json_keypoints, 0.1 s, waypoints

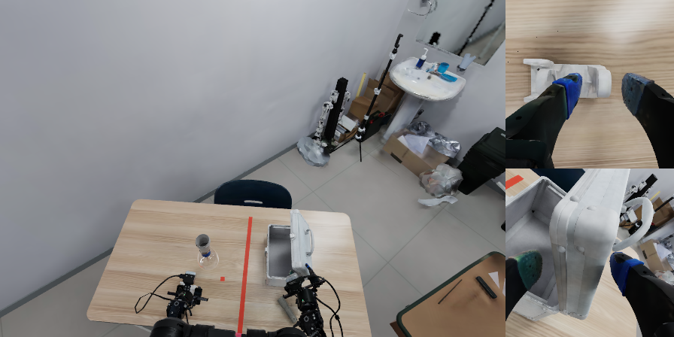R 290 -220 231, 94 12 -31, 27 -80 53, 57. L 233 209 50, 57 -4 -82, -8 -100 -1, 35. Camera -47 -59 1242, 63 4 -78, 7 -100 1
{"right": {"points": [177.0, -234.1, 267.8, 279.8, -189.3, 210.2, 300.8, -251.3, 251.5]}, "left": {"points": [164.8, 213.9, 149.0, 231.0, 181.8, 50.3, 235.4, 236.4, 50.7]}}

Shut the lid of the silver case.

{"right": {"points": [175.2, -214.9, 255.7, 276.2, -173.5, 193.0, 300.3, -223.3, 244.9]}, "left": {"points": [164.3, 213.4, 148.9, 230.4, 181.5, 50.2, 234.9, 234.9, 50.6]}}
